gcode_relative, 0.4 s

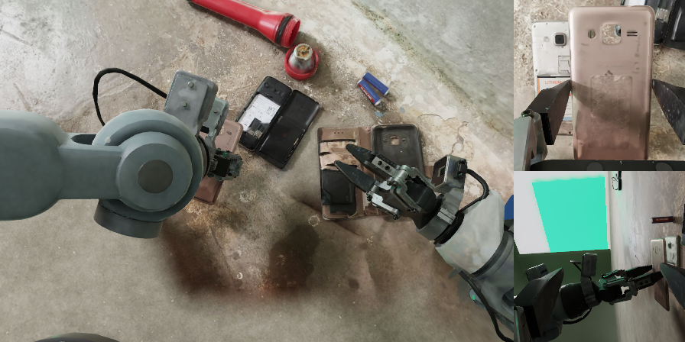R 382 -68 156, 26 97 0, 0 0 -100, 84. L 344 117 61, 29 4 -96, 1 -100 -4, 68. Camera 216 -16 706, 19 8 -98, 35 -94 -1

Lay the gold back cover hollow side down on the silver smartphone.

T1 G91 G1 X0.0 Y0.0 Z0.0 A0.0 B0.0 C0.0 S84.0
T2 G91 G1 X-0.6 Y21.5 Z-8.4 A0.0 B0.0 C-0.4 S62.9
